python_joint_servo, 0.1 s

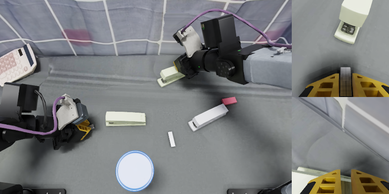R joints 23 104 58 -3 -11 -12, 403 -107 57, 52 43 -74, 63 -78 -1, 8. L joints -7 76 20 -12 42 50, 199 177 17, 19 -70 -69, -92 -38 13, 11. Camera 53 2 554, 41 0 -91, 0 -100 0
right.servo_j([0.402, 1.815, 1.007, -0.050, -0.196, -0.202])
right.gripper.move(0.008)
left.servo_j([-0.114, 1.332, 0.342, -0.213, 0.737, 0.866])
left.gripper.move(0.011)

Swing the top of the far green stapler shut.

right.servo_j([0.413, 1.827, 1.035, -0.086, -0.163, -0.179])
left.servo_j([-0.112, 1.325, 0.315, -0.084, 0.718, 0.883])
left.gripper.move(0.005)
